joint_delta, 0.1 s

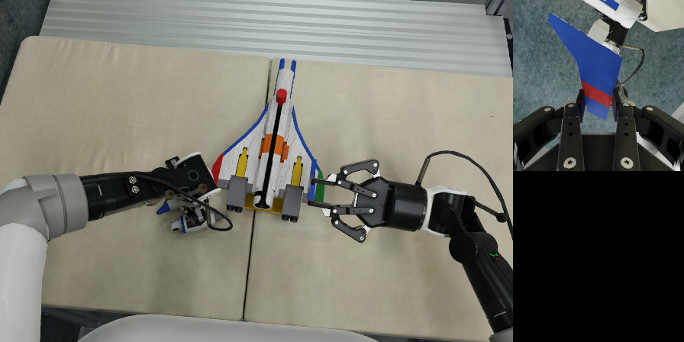R joints -26 -34 34 -80 -82 47 49, 384 -103 227, 9 100 0, -87 8 -49, 34. L joints -64 16 -104 -69 -28 12 -69, 429 155 22, 14 28 -95, 82 51 27, 36. Camera 98 -28 962, 39 3 -92, 8 -100 0

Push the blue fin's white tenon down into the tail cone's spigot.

R500500500500500500500466 L495506502486502508491464
